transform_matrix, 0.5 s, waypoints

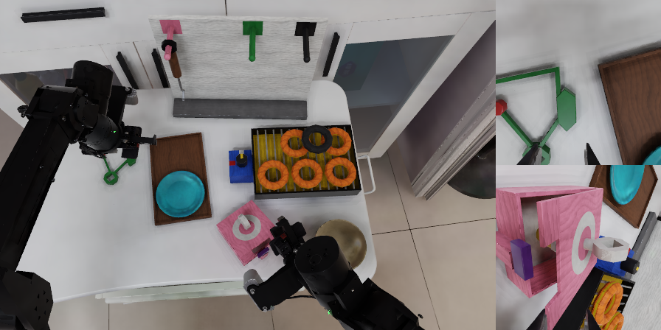R 295 -42 90, 59 42 -69, 56 41 72, 26. L 474 262 67, 20 -2 -98, -9 -100 0, 32. Camera 158 12 761, 38 0 -93, 1 -100 0
right matrix: -0.583 0.557 0.591 0.295 0.812 0.406 0.419 -0.042 -0.007 0.724 -0.690 0.090; gripper: 0.026
left matrix: 0.975 -0.092 0.202 0.474 -0.090 -0.996 -0.019 0.262 0.203 0.000 -0.979 0.067; gripper: 0.032

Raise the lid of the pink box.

right matrix: -0.578 0.608 0.545 0.334 0.816 0.437 0.379 -0.016 -0.008 0.663 -0.748 0.138
left gripper: 0.031
